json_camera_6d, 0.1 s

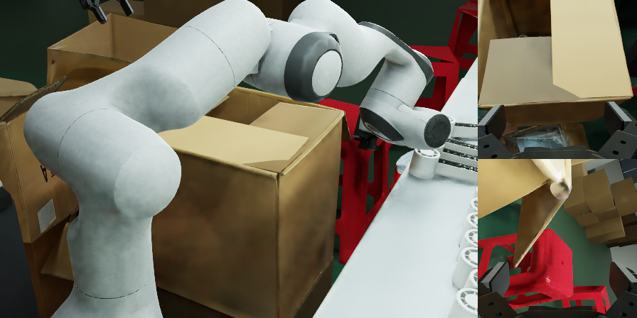R 311 -102 1469, -26 -14 96, 24 -97 -8, 85. L -302 -353 1437, 49 87 11, -54 40 -74, 85. Camera 688, 0 -88 -48
{"right": {"position": [0.311, -0.102, 1.469], "rotation": [-0.935, -0.210, -0.285, 0.241, -0.967, -0.078], "gripper": 0.085}, "left": {"position": [-0.302, -0.353, 1.437], "rotation": [0.688, -0.304, -0.659, -0.537, 0.397, -0.744], "gripper": 0.085}}

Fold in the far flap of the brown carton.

{"right": {"position": [0.313, -0.099, 1.474], "rotation": [-0.935, -0.210, -0.285, 0.241, -0.967, -0.080], "gripper": 0.085}, "left": {"position": [-0.302, -0.353, 1.437], "rotation": [0.688, -0.304, -0.659, -0.537, 0.397, -0.744], "gripper": 0.085}}
